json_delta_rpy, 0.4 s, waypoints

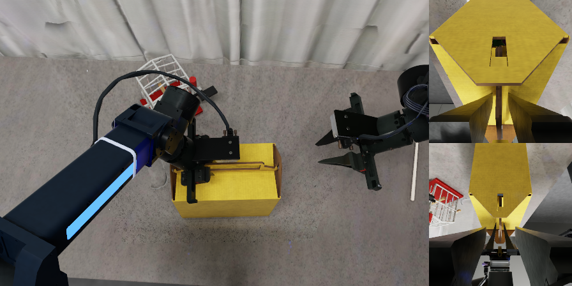R 367 -192 289, -2 70 -71, -100 -4 -1, 33. L 361 24 204, 2 -43 -90, 100 3 1, 21. Camera 138 -3 873, 39 2 -92, 2 -100 -2

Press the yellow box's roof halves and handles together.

{"right": {"position": {"x": 0.1, "y": -0.5, "z": -0.2}, "rotation": {"roll": 0.4, "pitch": 0.2, "yaw": -0.6}}, "left": {"position": {"x": 0.0, "y": 0.0, "z": -2.0}, "rotation": {"roll": 0.1, "pitch": 0.3, "yaw": -0.1}}}
